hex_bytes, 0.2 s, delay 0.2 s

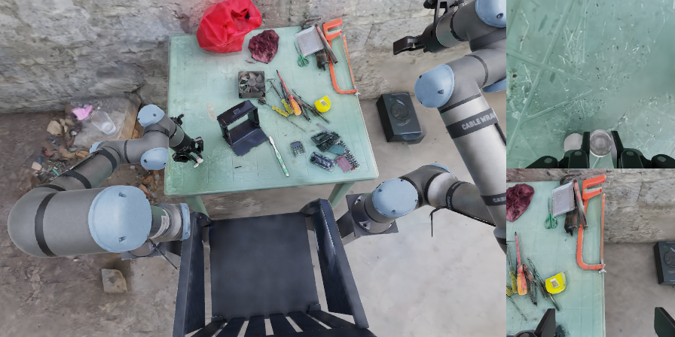R 446 669 649, -7 87 49, 99 3 10, 88. L -243 1053 483, 29 96 -3, 83 -24 50, 22. Camera 1094, -2 92 38, 100 2 0

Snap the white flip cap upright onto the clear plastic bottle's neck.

80080080080080080000080D7D38137945865ADFFF
